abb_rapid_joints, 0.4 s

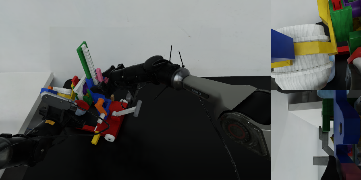R joints 36 133 -111 71 36 93, 434 167 229, 24 88 -42, -96 27 0, 56. L joints -2 92 -24 6 -36 11, 378 264 168, 88 -11 -46, -25 -93 -25, 12. Camera 20 25 635, 68 3 -73, -1 -100 -4
T_ROB_R: MoveAbsJ [36.0,132.9,-110.8,70.6,36.2,93.3], vmax, fine, tool0;
T_ROB_R: g_MoveTo 55.8;
T_ROB_L: MoveAbsJ [-1.9,91.6,-24.1,6.3,-36.3,11.4], vmax, fine, tool0;
T_ROB_L: g_MoveTo 11.9;

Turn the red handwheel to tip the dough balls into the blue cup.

T_ROB_R: MoveAbsJ [36.1,134.7,-110.3,70.4,36.5,93.3], vmax, fine, tool0;
T_ROB_R: g_MoveTo 14.9;
T_ROB_L: MoveAbsJ [-1.6,93.0,-23.0,5.8,-37.6,11.8], vmax, fine, tool0;
T_ROB_L: g_MoveTo 5.2;
